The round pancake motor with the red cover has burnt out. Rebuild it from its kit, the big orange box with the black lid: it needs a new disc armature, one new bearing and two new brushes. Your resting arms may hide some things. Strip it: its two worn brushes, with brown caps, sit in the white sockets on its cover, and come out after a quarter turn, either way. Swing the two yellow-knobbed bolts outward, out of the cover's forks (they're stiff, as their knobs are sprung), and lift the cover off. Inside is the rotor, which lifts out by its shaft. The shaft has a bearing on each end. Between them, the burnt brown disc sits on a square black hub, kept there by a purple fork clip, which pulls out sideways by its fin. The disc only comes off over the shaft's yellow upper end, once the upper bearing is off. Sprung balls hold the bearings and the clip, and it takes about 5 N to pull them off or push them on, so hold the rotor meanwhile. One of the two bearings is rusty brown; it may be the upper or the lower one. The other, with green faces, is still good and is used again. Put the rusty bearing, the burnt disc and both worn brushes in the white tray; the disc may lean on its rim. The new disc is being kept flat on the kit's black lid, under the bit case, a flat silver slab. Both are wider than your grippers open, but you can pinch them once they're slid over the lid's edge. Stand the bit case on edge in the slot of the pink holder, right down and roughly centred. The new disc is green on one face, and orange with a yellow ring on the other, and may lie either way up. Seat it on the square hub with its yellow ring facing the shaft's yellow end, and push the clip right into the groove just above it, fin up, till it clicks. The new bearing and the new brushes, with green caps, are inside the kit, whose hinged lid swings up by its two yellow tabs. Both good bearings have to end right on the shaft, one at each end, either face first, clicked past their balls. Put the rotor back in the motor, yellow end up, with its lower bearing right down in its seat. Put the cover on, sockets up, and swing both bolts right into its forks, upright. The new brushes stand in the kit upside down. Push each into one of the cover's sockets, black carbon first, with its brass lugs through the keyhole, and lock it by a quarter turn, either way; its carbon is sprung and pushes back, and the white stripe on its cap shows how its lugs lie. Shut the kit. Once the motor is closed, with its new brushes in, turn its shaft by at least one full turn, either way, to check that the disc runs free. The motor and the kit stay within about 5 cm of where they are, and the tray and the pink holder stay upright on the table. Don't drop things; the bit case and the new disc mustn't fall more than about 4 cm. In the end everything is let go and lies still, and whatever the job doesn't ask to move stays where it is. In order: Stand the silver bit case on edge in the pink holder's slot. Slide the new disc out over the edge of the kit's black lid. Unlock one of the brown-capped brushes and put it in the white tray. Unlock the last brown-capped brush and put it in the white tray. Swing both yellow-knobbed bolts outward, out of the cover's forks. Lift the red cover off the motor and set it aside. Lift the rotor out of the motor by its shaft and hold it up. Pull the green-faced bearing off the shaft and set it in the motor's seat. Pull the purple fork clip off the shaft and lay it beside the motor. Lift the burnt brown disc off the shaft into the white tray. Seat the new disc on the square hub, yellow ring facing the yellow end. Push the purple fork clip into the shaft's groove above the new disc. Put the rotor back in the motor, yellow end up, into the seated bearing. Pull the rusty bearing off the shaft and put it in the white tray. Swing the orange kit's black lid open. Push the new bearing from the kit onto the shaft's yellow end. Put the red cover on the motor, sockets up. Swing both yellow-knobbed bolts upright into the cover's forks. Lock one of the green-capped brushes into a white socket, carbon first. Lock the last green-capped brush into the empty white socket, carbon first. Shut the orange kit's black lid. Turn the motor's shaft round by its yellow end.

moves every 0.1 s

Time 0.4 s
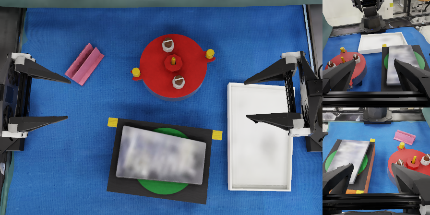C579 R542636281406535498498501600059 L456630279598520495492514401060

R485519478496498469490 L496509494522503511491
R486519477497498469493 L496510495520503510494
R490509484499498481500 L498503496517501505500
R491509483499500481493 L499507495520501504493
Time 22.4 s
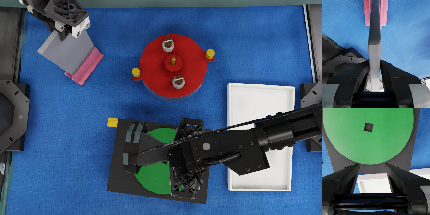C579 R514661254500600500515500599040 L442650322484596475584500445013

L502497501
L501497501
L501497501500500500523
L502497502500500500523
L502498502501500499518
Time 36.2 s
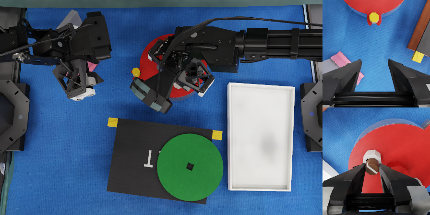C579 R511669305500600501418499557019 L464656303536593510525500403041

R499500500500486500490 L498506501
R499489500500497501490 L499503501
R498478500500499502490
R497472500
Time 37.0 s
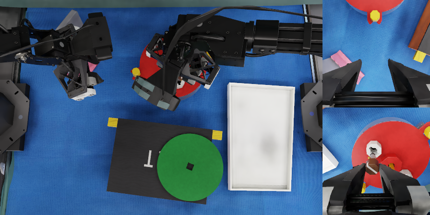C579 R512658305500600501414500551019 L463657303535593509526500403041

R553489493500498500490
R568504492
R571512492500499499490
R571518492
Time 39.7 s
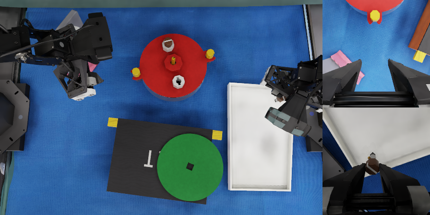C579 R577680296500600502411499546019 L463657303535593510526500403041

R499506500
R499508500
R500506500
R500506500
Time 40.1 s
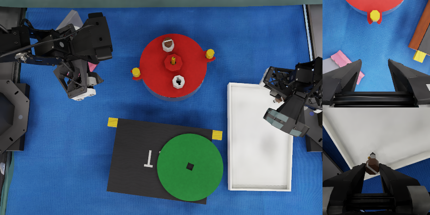C579 R577682296500600502411499546019 L463657303535593510526500403041

R500507501
R500506501
R500507500
R500500500
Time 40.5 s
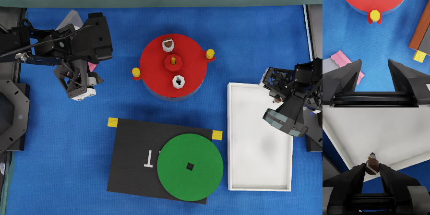C579 R577683296499600502411499546019 L463657303535593510526500403041

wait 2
R500499500
R500498500
R500498500
R499498500
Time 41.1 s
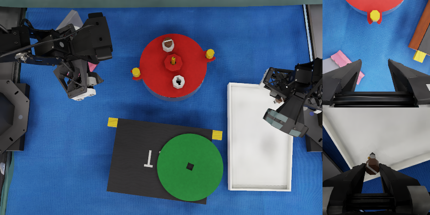C579 R578683296501600502411500546019 L463657303535593510526500403041

R498498500
R498498500
R497498500
R497498500500500501515
R497499501500500501515
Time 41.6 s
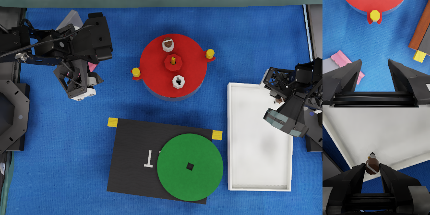C579 R578683296500600502411500546026 L463657303535593510526500403041

R498499501500500501513
R498499500
R498499501
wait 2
R497484501500500501500
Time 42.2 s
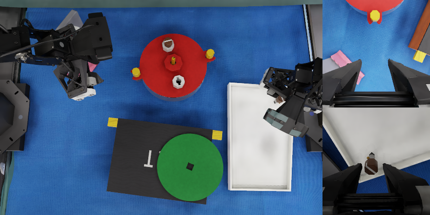C579 R577682296500600502411499546033 L463657303535593510526500403041

R493469502501500502500
R483467507
R473472512500501498500
R466479515
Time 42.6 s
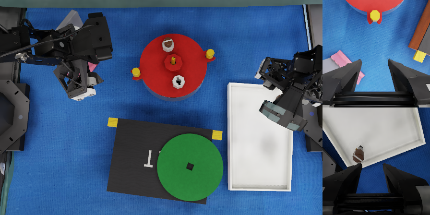C579 R570672299499600502412498547033 L463657303535593510526500403041

R465485517
R465488517500501498500
R475492513
R475492513
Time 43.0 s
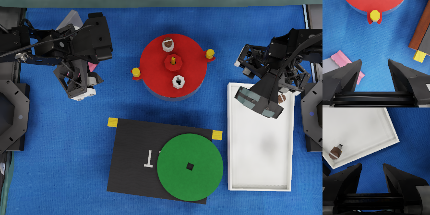C579 R559668304500600502412500548033 L463657303535593510526500403041

R471491514
R465489517500501500500
R475492512
R475491513
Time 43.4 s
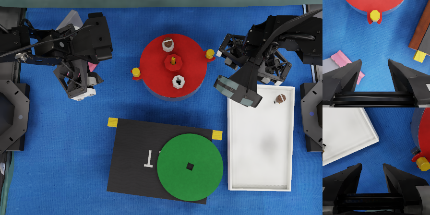C579 R549665309501600502412500548033 L463657303535593510526500403041

R471490514500501499500
R465487517
R475491512
R475490513
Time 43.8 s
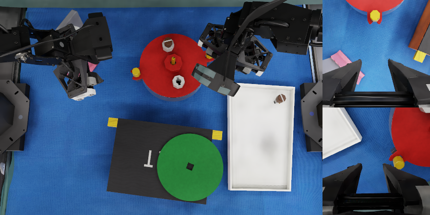C579 R539662313502600501413501549033 L463657303535593510526500403041

R470489515500501501500
R465487518
R475490513
R475489512
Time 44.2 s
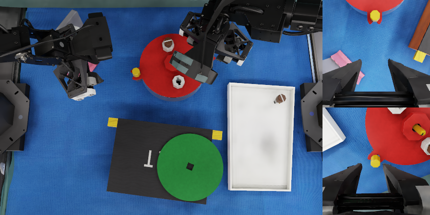C579 R528660319502600501414501550033 L463657303535593510526500403041

R470487514
R465486517500501501500
R475488512
R475488512
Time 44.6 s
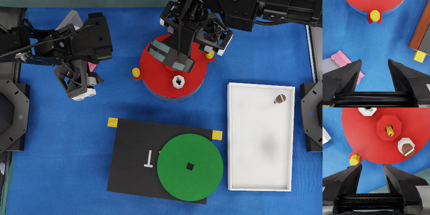C579 R518657323502600501414501551033 L463657303535593510526500403041

R471487514500501502500
R470486514
R475486513
R481493510501501503500
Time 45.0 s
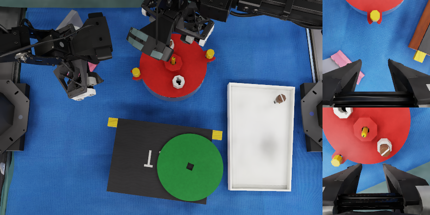C579 R509655328501600501414501552033 L463657303535593510526500403041

R485499507
R487500506
R490500506
R494496504
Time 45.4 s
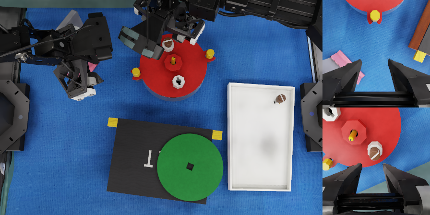C579 R505658330501600501414500552033 L463657303535593510526500403041

R497496502
R498497502
R499499501
R500502501
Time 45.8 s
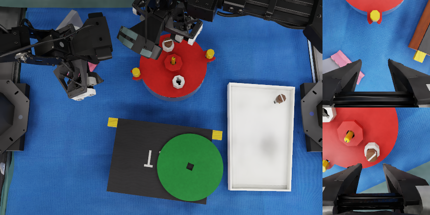C579 R504659330500600501414499552033 L463657303535593510526500403041

R502503500
R503501499
R503498499
R502496499
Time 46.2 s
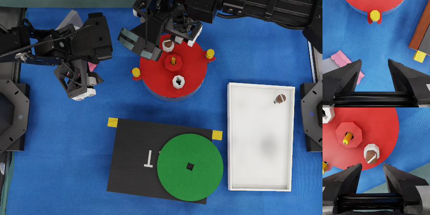C579 R504661330500600501414499552033 L463657303535593510526500403041

R502495500
R502495500
R502496500
R501495500
R500494500
R500494499
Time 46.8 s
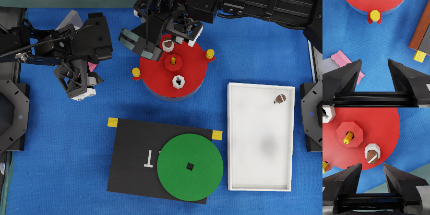C579 R504661330500600501415499552033 L463657303535593510526500403041

R500496499
R501497500
hold
hold
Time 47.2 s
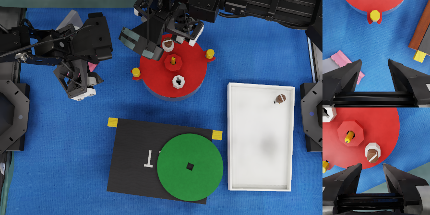C579 R504660330499600501415499552033 L463657303535593510526500403041

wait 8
R500506501
R499512500
R499511500
R500512500
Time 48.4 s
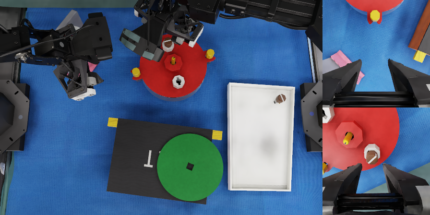C579 R504662330498600502415498552033 L463657303535593510526500403041

R500514500
R500515501
R500513500
R501514500
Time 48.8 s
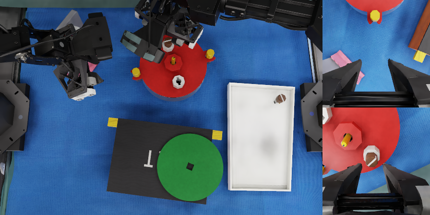C579 R504664330497600502415497552033 L463657303535593510526500403041

R501514500
R501517500498500498500
R500517500
R501516501
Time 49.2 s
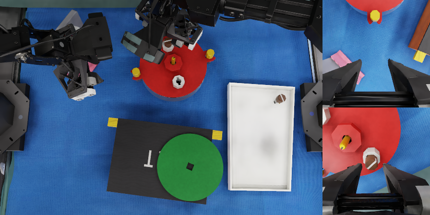C579 R504666330497600501415497552033 L463657303535593510526500403041

R501513500
R501511500
R501511499
R501510500
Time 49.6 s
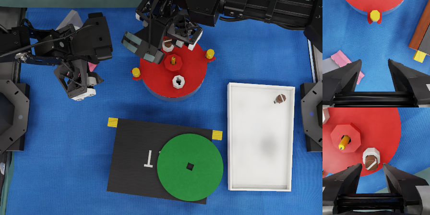C579 R504667331497600501415497553033 L463657303535593510526500403041

R501510500
R500507499
R500504500
R500502499
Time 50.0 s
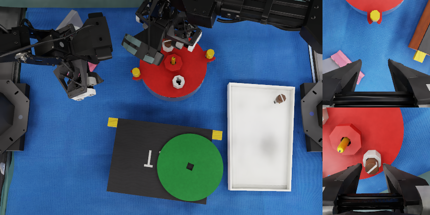C579 R504669330499600500415499552033 L463657303535593510526500403041

hold
hold
hold
R500500500500500500466
R500500500500500500466
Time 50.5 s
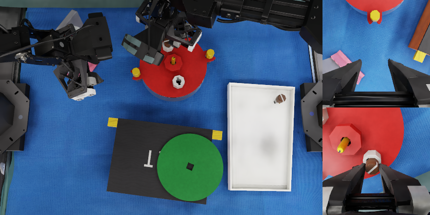C579 R504669330499600500415499552020 L463657303535593510526500403041

R500500500500500500480
R500500500500500500481
R500500500500500500481
R500500500500500500481
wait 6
R500500500500523500490
R500500500500545500490
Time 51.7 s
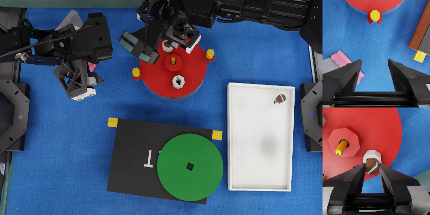C579 R505669330499600500425499566019 L463657303535593510526500403041

R500500500500557500490
R500500500500560500490
R500500500500560500490
R500499500500559500490
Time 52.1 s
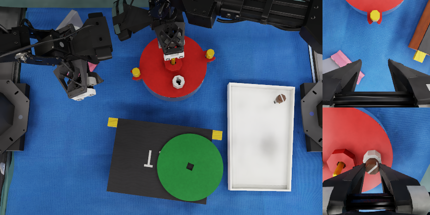C579 R506669329500600500493500600019 L463657303535593510526500403041

R500500500500559500490
R500500500500559500490
R500499500500538500490
R500500501500515500490
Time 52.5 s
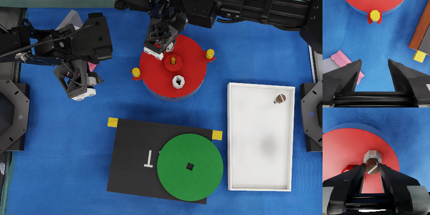C579 R505669327500600500551500586019 L463657303535593510526500403041

R499489500501503501490
R498478500
R498472501
R497468502502501503490
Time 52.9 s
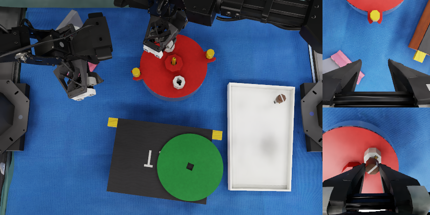C579 R506666327502600499552500586019 L463657303535593510526500403041

R499462501502501503490
R501457500501501503490
R522466488502500502490
R543480476502499500490
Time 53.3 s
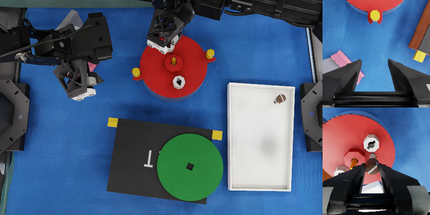C579 R511657325503600499552500585019 L463657303535593510526500403041

R555489467
R558496464
R558501465502498502490
R558506467502498502490
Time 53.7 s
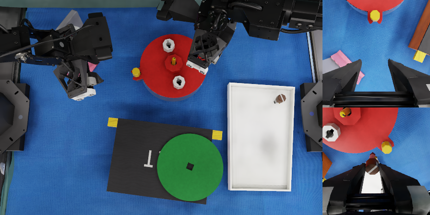C579 R532657313503600500551499586019 L463657303535593510526500403041

R559513469502498502490
R559518469501498502490
R558522471501498502490
R558523471501498502490
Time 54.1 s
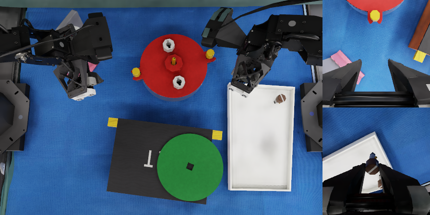C579 R553663302501600501548499587019 L463657303535593510526500403041

R553525474501498502490
R548527478501498502490
R531531486
R516534493
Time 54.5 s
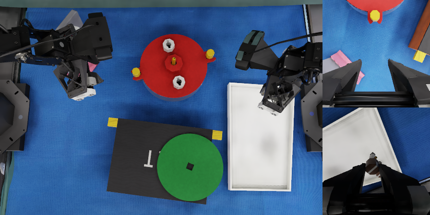C579 R568672295498600501547500588019 L463657303535593510526500403041

R507535497
R503533498
R501525499
R500518499
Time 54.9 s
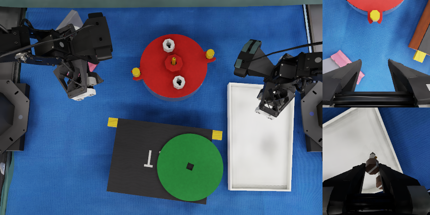C579 R568681295497600501547500588019 L463657303535593510526500403041

R501511499
R501507499
R502505499
R501505499
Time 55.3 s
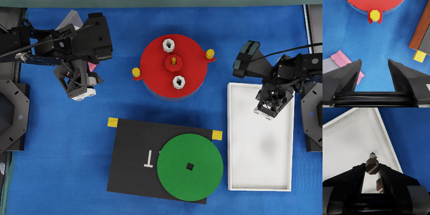C579 R568682295497600502547500588019 L463657303535593510526500403041

R502505499
R502504499
R501503499
R501502499
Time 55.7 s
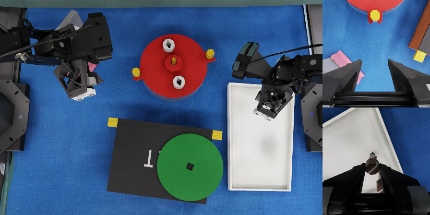C579 R568683295498600502547500588019 L463657303535593510526500403041

hold
hold
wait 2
R500500501500500500515
R500500500500500500515
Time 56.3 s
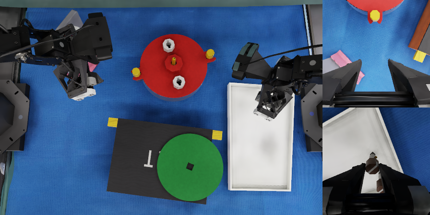C579 R568683295498600502547499588026 L463657303535593510526500403041

R500500500500500500513
hold
hold
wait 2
R497485501500499502500 L525500506
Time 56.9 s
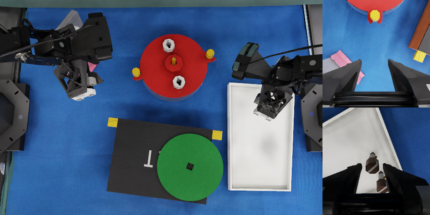C579 R569683294499600502547499588033 L464658304535593509526500403041

R495470502 L548502513500499499500
R484463510500494506500 L549512513
R477465517500488508500 L537523510
R469470527500483510500 L521516505
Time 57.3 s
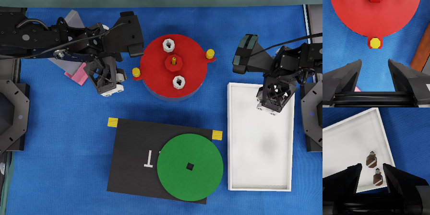C579 R565673298494600501535501594033 L477664307535593509526500403041

R464473533501480512500 L511506503
R461475535501480513506 L506498501
R460475535501480513506 L504497501
R459474535501479514500 L504496501
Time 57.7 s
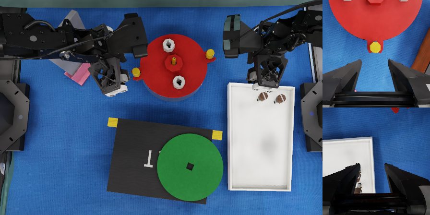C579 R553666310481598498507503600039 L478665307535593510526500403041

R460474535501479514500 L504497501
R461475534502480515500 L503497500
R462476533502480515500 L502499500
R468492522501487511500
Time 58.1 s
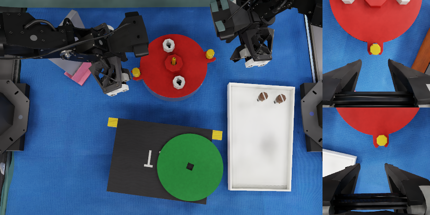C579 R542661321469595493480501598039 L479664307536593510526500404041

R474508513500494507500
R483507506500498504500
R490499503501499504500
R493493502501499503500
